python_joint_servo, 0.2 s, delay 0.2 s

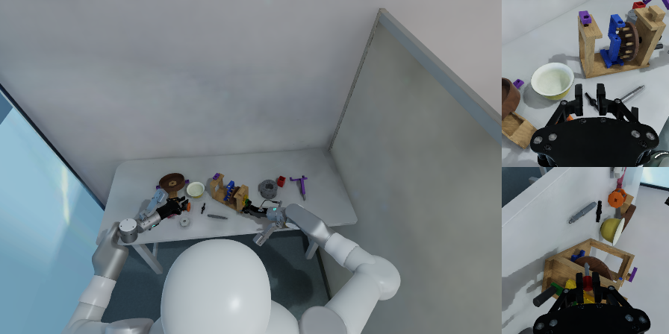R joints 67 47 -86 -84 -36 -25 9, 532 -57 93, 40 76 -51, 3 55 84, 11. L joints -20 49 21 -91 -42 18 -33, 556 214 151, 69 -66 -29, -69 -73 1, 15. Camera -57 -51 1142, 63 -3 -78, -3 -100 1
right.servo_j([1.165, 0.826, -1.503, -1.473, -0.622, -0.442, 0.161])
right.gripper.move(0.011)
left.servo_j([-0.344, 0.855, 0.359, -1.586, -0.737, 0.317, -0.574])
left.gripper.move(0.015)

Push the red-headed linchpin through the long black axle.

right.servo_j([1.320, 0.704, -1.547, -1.196, -1.183, -0.769, -0.240])
right.gripper.move(0.000)
left.gripper.move(0.014)
